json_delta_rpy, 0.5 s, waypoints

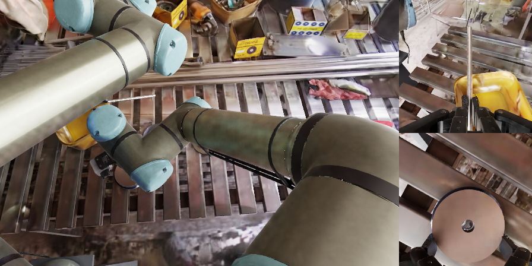R 315 141 11, 0 0 -100, 86 50 0, 84. L 443 248 194, -32 59 -74, 91 41 -7, 8. Camera 73 -15 776, 42 -6 -91, -6 -100 3

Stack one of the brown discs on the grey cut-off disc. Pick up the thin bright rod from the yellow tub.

{"right": {"position": {"x": 0.4, "y": 0.0, "z": -0.1}, "rotation": {"roll": 0.0, "pitch": 0.1, "yaw": 0.0}, "grip": 1.00}, "left": {"position": {"x": 0.1, "y": -0.1, "z": 0.0}, "grip": 0.00}}
